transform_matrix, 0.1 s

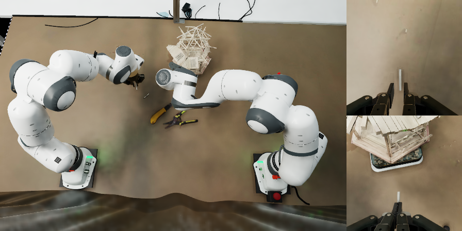R 430 -9 97, 34 -19 -92, -46 -89 1, 3. L 460 250 41, 0 0 -100, 22 -98 0, 20. Camera -149 -15 1273, 32 2 -95, 3 -100 -1
right matrix: 0.820 -0.462 0.338 0.430 -0.423 -0.887 -0.186 -0.009 0.385 0.010 -0.923 0.097; gripper: 0.003
left matrix: 0.976 0.218 -0.002 0.460 0.218 -0.976 -0.002 0.250 -0.002 0.001 -1.000 0.041; gripper: 0.020

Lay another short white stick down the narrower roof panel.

right matrix: 0.877 -0.216 0.428 0.431 -0.194 -0.976 -0.096 -0.050 0.439 0.001 -0.898 0.142; gripper: 0.000
left matrix: 0.976 0.218 -0.001 0.461 0.218 -0.976 -0.002 0.250 -0.002 0.001 -1.000 0.041
